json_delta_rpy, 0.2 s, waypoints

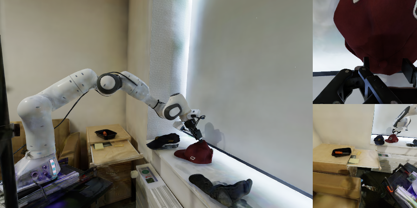R 621 -620 201, 28 -39 -87, 78 63 -3, 56. Camera -380 -821 555, 88 46 -12, 46 -89 2

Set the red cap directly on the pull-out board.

{"arm": {"position": {"x": 16.9, "y": -16.2, "z": -21.6}, "rotation": {"roll": 1.4, "pitch": -1.5, "yaw": -0.5}, "grip": 0.62}}
